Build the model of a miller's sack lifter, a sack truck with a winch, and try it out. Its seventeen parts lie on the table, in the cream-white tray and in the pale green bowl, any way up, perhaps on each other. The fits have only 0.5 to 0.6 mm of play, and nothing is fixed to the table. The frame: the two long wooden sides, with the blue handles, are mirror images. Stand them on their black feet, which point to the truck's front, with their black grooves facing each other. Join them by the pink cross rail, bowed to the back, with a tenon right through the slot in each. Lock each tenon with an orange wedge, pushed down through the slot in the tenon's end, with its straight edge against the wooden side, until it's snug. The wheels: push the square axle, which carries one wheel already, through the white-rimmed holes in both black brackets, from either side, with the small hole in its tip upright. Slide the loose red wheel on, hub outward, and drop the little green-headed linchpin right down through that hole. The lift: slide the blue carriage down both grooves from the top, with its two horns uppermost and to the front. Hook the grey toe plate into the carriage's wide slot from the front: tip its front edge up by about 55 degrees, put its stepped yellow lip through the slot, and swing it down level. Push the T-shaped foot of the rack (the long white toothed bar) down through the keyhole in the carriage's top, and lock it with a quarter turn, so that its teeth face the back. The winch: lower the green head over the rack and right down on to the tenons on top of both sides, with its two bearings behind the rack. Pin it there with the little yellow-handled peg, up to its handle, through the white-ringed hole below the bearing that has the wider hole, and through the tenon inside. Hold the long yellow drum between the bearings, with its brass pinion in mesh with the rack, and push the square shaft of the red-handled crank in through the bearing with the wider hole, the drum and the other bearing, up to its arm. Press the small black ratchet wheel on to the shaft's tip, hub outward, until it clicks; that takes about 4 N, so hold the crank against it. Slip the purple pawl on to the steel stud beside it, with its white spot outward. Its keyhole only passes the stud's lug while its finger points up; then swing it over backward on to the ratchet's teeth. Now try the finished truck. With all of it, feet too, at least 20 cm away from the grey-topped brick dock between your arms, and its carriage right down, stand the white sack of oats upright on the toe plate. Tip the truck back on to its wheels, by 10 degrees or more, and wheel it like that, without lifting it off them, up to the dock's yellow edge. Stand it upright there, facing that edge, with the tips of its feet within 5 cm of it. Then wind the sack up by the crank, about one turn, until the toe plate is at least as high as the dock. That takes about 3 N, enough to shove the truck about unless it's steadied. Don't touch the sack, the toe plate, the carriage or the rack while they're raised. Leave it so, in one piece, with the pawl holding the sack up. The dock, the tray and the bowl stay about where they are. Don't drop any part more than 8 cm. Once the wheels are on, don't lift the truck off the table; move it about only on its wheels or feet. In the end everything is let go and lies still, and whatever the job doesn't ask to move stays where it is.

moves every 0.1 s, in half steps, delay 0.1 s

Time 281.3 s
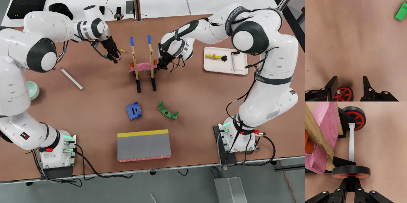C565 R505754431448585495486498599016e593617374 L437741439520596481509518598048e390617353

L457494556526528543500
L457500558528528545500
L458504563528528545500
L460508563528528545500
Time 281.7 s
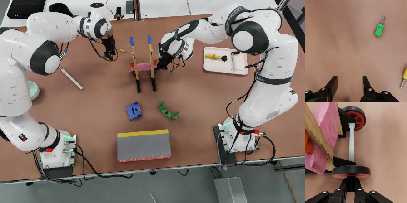C565 R505754431448585495486498599016e593617374 L430740444498599490520510597048e394618351

L462512563528530545500
L464514565528530545500
L464518563528530545500
L466520561528530543500
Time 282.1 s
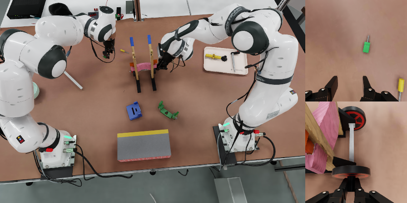C565 R505754431448585495486498599016e593617374 L423742450478597502532505595048e399620350

L471524556528528543500
L475528550528528541500
L478534542521522530500
L481538534516516522500
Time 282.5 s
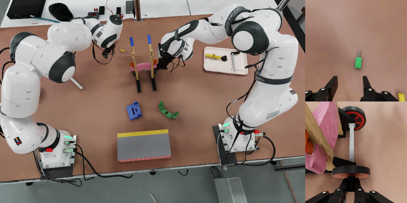C565 R505754431448585495486498599016e593617374 L418747456461591516543503590048e405625350

L486526527513512513500
L490508525511508509500
L498494520510506505500
L505488516510506505500
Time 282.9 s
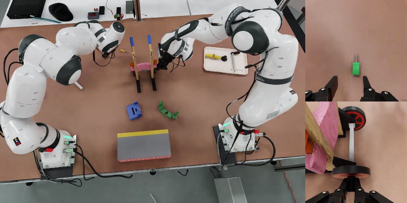C565 R505754431448585495486498599016e593617374 L415752458457588520546503589048e409629350

L507488515508506505500
L507488515508506505500
L505490510506504503500
L503492506504504502500
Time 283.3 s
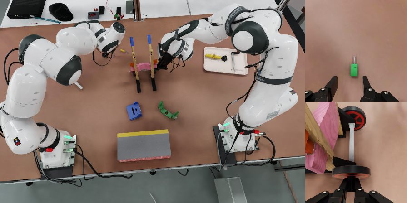C565 R505754431448585495486498599016e593617374 L415751459456587522547501588048e409629350

L502496504
hold
hold
hold
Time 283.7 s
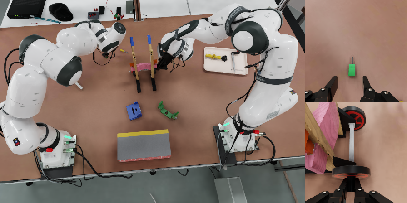C565 R505754431448585495486498599016e593617374 L416751460456586524549501587048e409629350

hold
L490518503
L483530507
L483534509
L481538510500502500500
L483536511
L485532511
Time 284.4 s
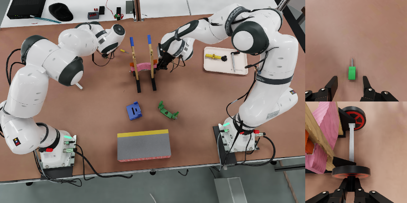C565 R505754431448585495486498599016e593617374 L414754460455586525549501587048e410630351

L487528509
L487524509
L489522509
L489522509
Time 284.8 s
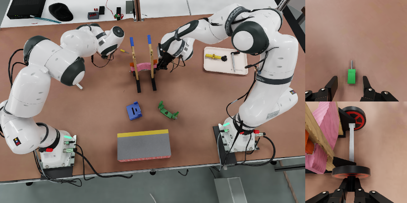C565 R505754430448585495486498599016e593617374 L412758461455586525549500587048e410632352

L491522509
L493518507
L497514506
L499510506
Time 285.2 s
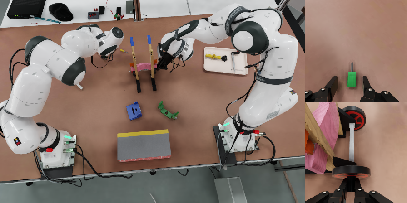C565 R505754430448585495486498599016e593617374 L410759462455586525549500587048e410633353

L501508506
L501508506
L502508504
L504508504
L504506504
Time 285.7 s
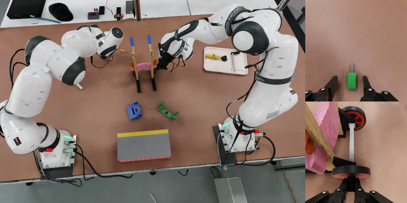C565 R505754430448585495486498599016e593617374 L410760462455586525549500587048e410634353

L506504503
L504502502
hold
hold
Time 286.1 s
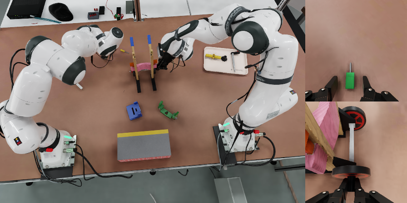C565 R505754430448585495486498599016e593617374 L410761463456586525549500587048e410634354

hold
hold
hold
hold
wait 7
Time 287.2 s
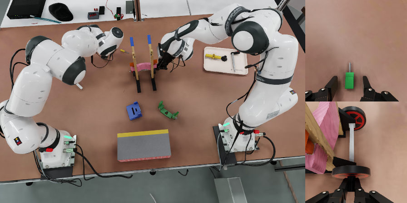C565 R505754430448585495486498599016e593617374 L410761463456586525550500587048e410634354

hold
L500498498500500500460
L500498498500500500460
L500498498500500500460
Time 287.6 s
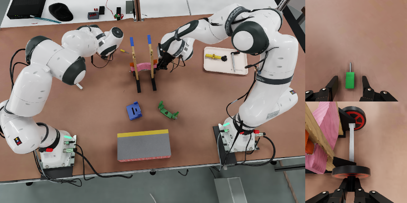C565 R505754430448585495486498599016e593617374 L410761463456586525550501587037e410634354

L500498498500500500472
L500498498500500500485
L500498498500500500485
L500498498500500500485
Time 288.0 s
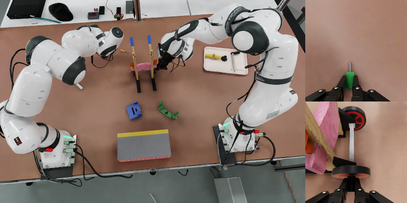C565 R505754430448585495486498599016e593617374 L410761463456586525550501587015e410634354

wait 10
L500490498
L500480498
L500464498
L498450498
L496444498
L496444498
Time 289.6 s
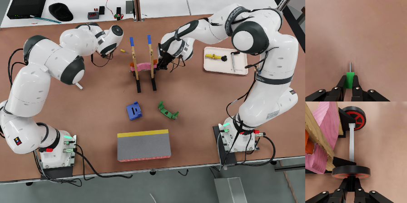C565 R505754430448585495486498599016e593617374 L411757463456586524550501587015e409632353

L494462495
L493478493
L491492493
L491500493
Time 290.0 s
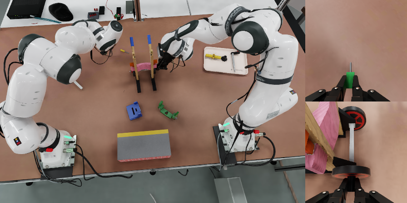C565 R505754430448585495486498599016e593617374 L412751463457587524549500587015e408629352

L490500495
L492498497
L494498499
L496496500
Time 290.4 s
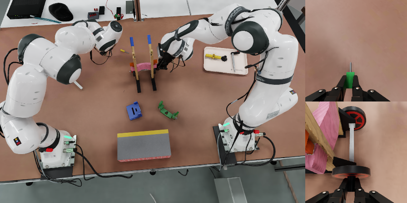C565 R505754430448585495486498599016e593617374 L411751462456587524549501587015e408629351

hold
hold
hold
hold
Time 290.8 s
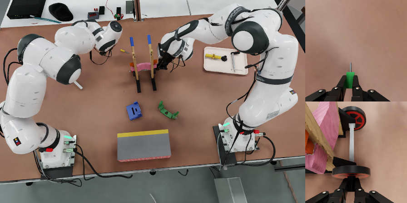C565 R505754430448585495486498599016e593617374 L410751462456586524549501587015e408629351

hold
hold
hold
hold
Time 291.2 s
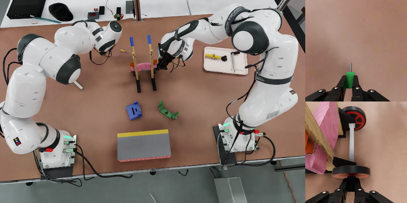C565 R505754430448585495486498599016e593617374 L410751462456587524549501587015e408628351

hold
L511496493499498490490
L522494484498494480490
L535488467495488467490
L546484452490484455490
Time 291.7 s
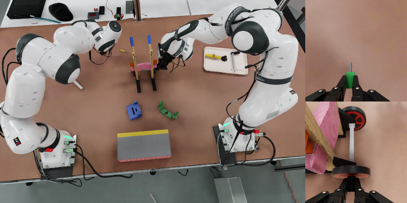C565 R505754430448585495486498599016e593617374 L412750462459587525550499587015e407627350

L551480444487480447490
L551476442485482444490
L551472442485482442490
L551470442487482445490
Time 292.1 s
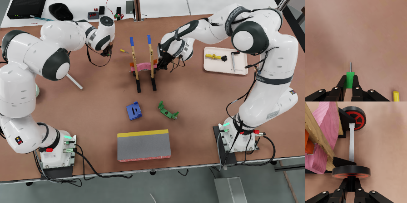C565 R505754430448585495486498599016e593617374 L418747456477596519541492591015e400620349

L553470443487480445490
L553470445487480445490
L555470445489482445490
L553470447489482445490
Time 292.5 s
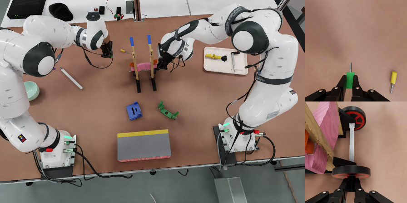C565 R505754430448585495486498599016e593617374 L425743448501599512531488594015e391613347

L551468448489482447490
L551466448489480447490
L552466452489480447490
L552466452491480447490
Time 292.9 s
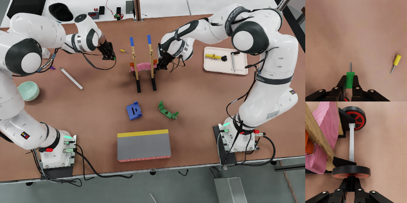C565 R505754430448585495486498599016e593617374 L432740440525596508519487597015e384608344

L552466454491480447490
L554466455491480447490
L556468457491480447490
L558468459489482447490
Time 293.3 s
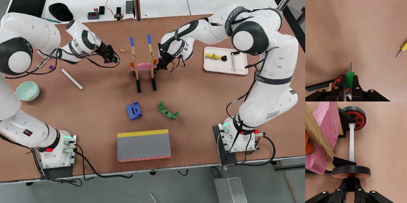C565 R505754430448585495486498599016e593617374 L439737433548588507507488599015e379606342

L562470459489482447490
L566472464489482445490
L569480470489482443490
L570488476489482443490
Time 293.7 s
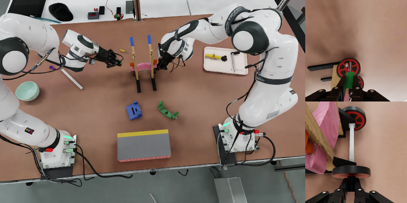C565 R505754430448585495486498599016e593617374 L447735425566575508497492600015e377605341

L565502490491482447490
L560516505493482449490
L555530519493486463490
L552540529496488474490
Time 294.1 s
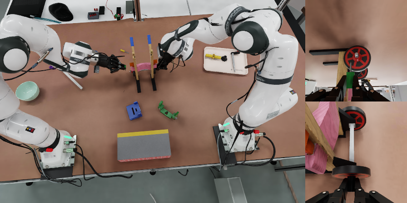C565 R505754430448585495486498599016e593617374 L454737419580559510489498599015e377606344

L545526536498490482490
L540506542499492484490
L534492543501492484490
L528486541501492486490
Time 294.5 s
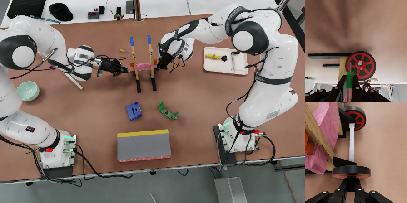C565 R505754430448585495486498599016e593617374 L456743418582557509488501599015e378610349

L527484539501492486490
L527486537501492486490
L521490532501494488490
L514498521501496492490
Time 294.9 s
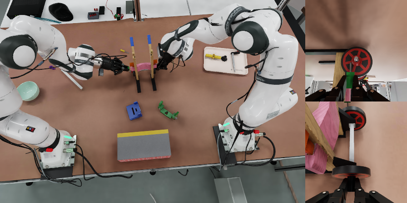C565 R505754430448585495486498599016e593617374 L458741421584554511486501599015e378610350

L507502513
L504502504
hold
L500498496
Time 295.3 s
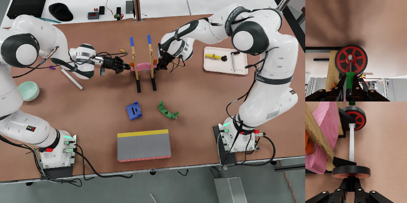C565 R505754430448585495486498599016e593617374 L460742424585551513485501599015e378612352

L499496494
L498496496
L496496496
L496496496
L496496496
L496496496
L496496496
L496496496
L496496496
L496498496
L496498496
L496500496
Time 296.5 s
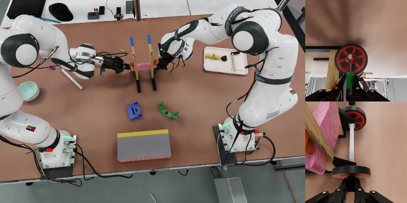C565 R505754430448585495486498599016e593617374 L460741424585551513485501599015e378612352

L498500496
hold
hold
hold
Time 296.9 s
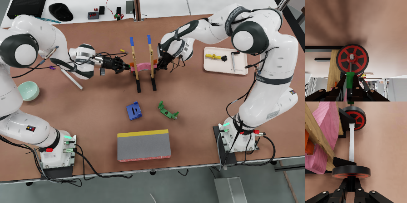C565 R505754430448585495486498599016e593617374 L460741423585551512485501599015e378612352

hold
L502508502
L502512502
L502512502
L502512504
L504512504
L504512504
L504512504
L504512504
L504512504
L504512504
L504510504
L503506506
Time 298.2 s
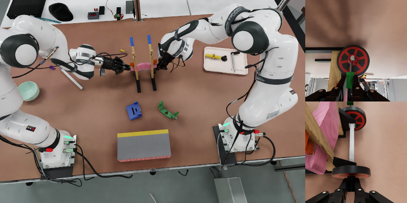C565 R505754430448585495486498599016e593617374 L460742423585551512485501599015e378612352

L503502508
L503500508
L501498506
hold
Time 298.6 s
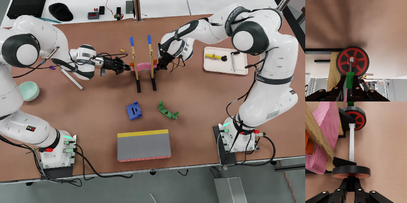C565 R505754430448585495486498599016e593617374 L460743423585551512485501599015e378612353

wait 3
L500502500
L500504500
L500506500
L500506500
L500508500
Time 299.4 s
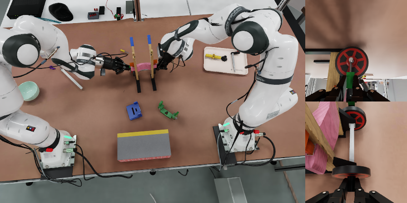C565 R505754430448585495486498599016e593617374 L460743423585551512485501599015e378613353

L500508500
L500508500
L500508500
L500506500
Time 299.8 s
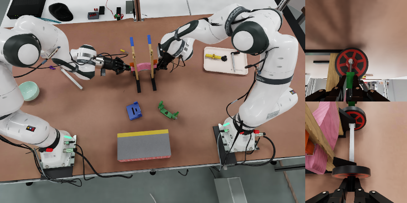C565 R505754430448585495486498599016e593617374 L460744424585551513485501599015e379613354

L500506498
hold
hold
hold
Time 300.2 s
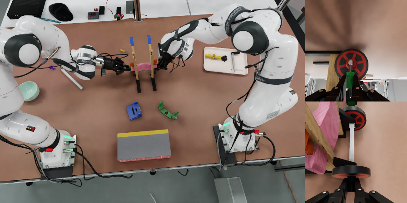C565 R505754430448585495486498599016e593617374 L460744424585551513485501599015e379614354

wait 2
L500506500
L500510500
L500516500
L500520500
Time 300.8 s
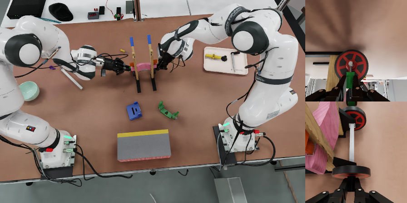C565 R505754430448585494486498599016e593617374 L460745423585551513485501599015e379614354

L500516500
L500514500
L500514500
L500508500
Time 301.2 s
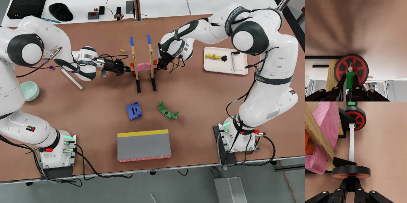C565 R505754430448585494486498599016e593617374 L460748423585552513485501599015e379615356

L500506500
L500506500
L500506500
L500506500
L500506500
L500506500
L500506500
L500506500
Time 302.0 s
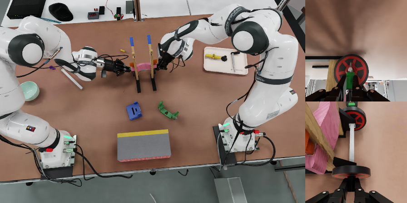C565 R505754430448585494486498599016e593617374 L460748423585551513485501599015e379616356

L500506500
L500506500
R500500500500500498515 L500506500500500500514
R500500500500500498515 L500506500500500500510
R500500500500500498515 L500506500500500500510
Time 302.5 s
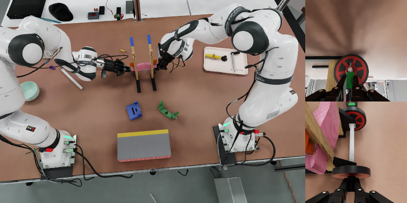C565 R505754430448585494486498599019e593617374 L460748423585551513485501599020e379616356

R500498502500500498510
R505496509 L502494504
R507494513 L502488504
R507494513 L502486502
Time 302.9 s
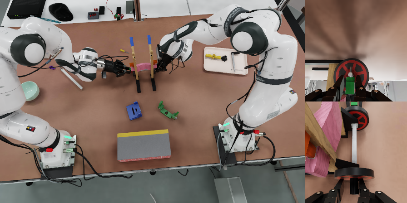C565 R505755429449586494485498599031e592617374 L460750423585551512485501599025e380617357

R503492510 L500488500
R501492508 L498490498
R498492504 L498492496
R498492502 L498492496
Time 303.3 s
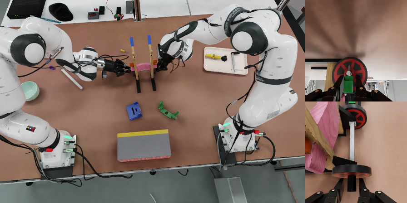C565 R505755430449586494485498599031e592617374 L460750424585551513485500599025e380617357

R500494500 L498492496
R500494500 L498492496
R500496498 L499494494
R500496498 L497498494
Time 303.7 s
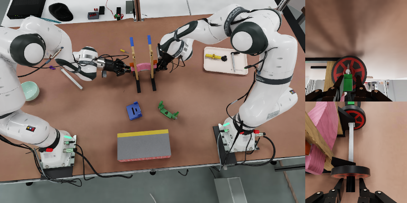C565 R505755430449586494486498599031e592617374 L460749424585551513485500599025e380617357

R508484499 L485492491
R516472499 L473486490
R528456499 L457476488
R539446495 L445468489
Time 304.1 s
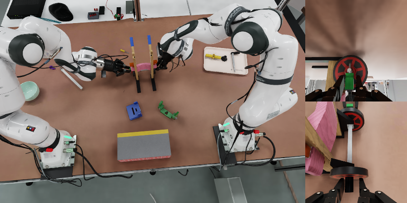C565 R505753432449586496486497599031e593616373 L459748424585551513485500599025e379615356

R559434491 L433456490496506496500
R575426489 L425446487495512491500
R596412479498496496506 L422422499489520485500
R611402470499494492506 L423400511488528479500
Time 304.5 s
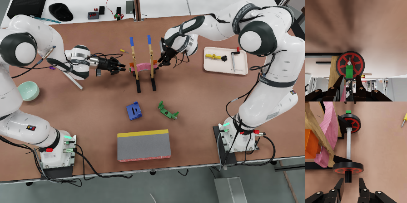C565 R511744433448586496486496599031e598610368 L451742423586549512486501599025e375611352

R605392443499492492506 L433384528486532477500
R596386420499492492500 L446376543484534474500
R566396389499492492500 L459388551487526483500
R542406367499492490500 L469402553491520491500
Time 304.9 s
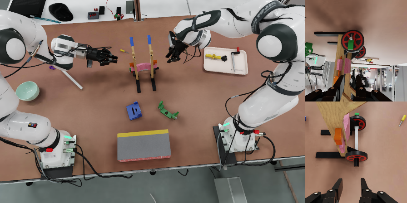C565 R524728429451587494483497598037e606601354 L442722427593536498499508600025e367608350

R507430354501492490500 L476430542496514500500
R480450346501492490500 L479444532498512504500
R453474347501492490500 L480472516497508506500
R441490354501492490500 L481492506497508506500
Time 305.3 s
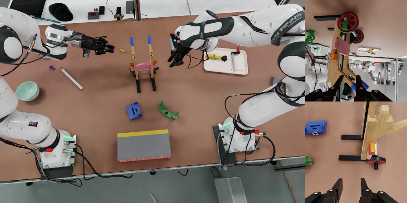C565 R523717409455589492479498598037e612595335 L440709434594532493504509600025e365608350

R429506369503492492500 L482506500495508506500
R420516384505492492500 L482514498495508506500
R413530396505494492500 L482514500495506506500
R404540405503494492500 L482514500497506506500
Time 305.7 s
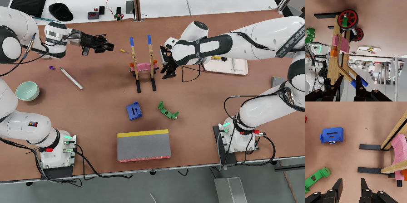C565 R512716389460591491475499597037e612595327 L440707434594533493505509599025e365607349

R393556414501494494500 L486512503498506504500
R382570423498492496500 L491510505
R369584436496492496500 L497508506
R361594443494492495500 L504510504
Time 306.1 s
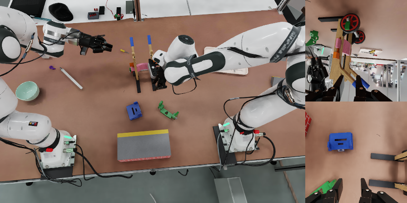C565 R500722374466594494473497596037e607596330 L437708434593535490506510599025e364608349

R359602455492494497500 L504508502
R363606466492494499500 L504506500
R389602480492496499500
R414594492494496499500
